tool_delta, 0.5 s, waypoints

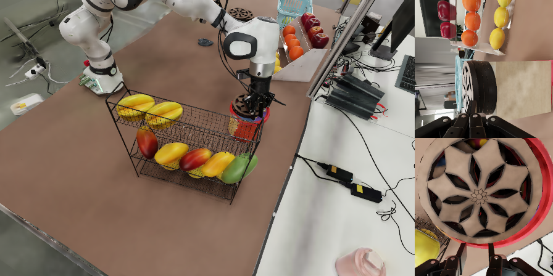R 248 680 606, 10 95 -30, 92 2 38, 32. L 150 656 1402, 92 31 24, -29 95 -10, 0. Camera 871, 5 81 58, 100 -6 0

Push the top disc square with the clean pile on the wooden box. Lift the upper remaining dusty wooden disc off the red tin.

R496505501499497502501 L492506501498498502500
